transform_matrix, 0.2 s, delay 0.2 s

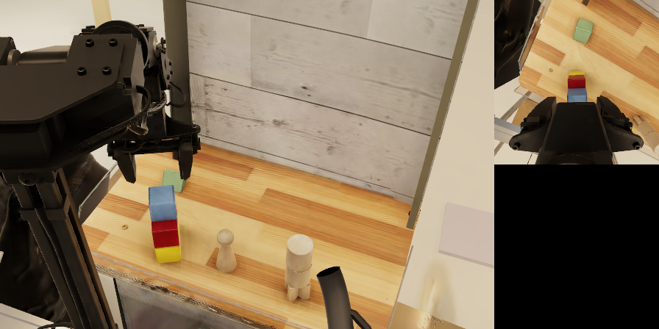R 253 91 121, 4 1 -100, 45 -89 1, 49. Camera -179 -181 599, 68 26 -69, 35 -94 0
matrix: 0.890 0.454 0.036 0.253 0.454 -0.891 0.012 0.091 0.038 0.006 -0.999 0.121; gripper: 0.049

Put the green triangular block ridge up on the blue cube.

matrix: 0.964 0.208 0.163 0.333 0.207 -0.978 0.020 0.122 0.164 0.015 -0.986 0.092; gripper: 0.050
